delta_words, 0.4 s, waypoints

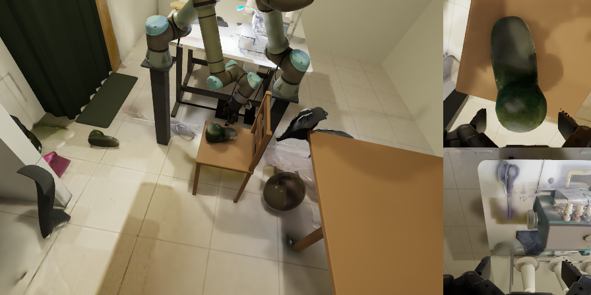R 625 387 1470, 3 89 46, -99 -3 13, 88. L 168 931 941, -32 95 -7, 19 -1 -98, 87. Camera 1536, 13 78 62, 99 -16 0

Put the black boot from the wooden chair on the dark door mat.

L left 22 down 78 away 1 tipaway 0 open 1
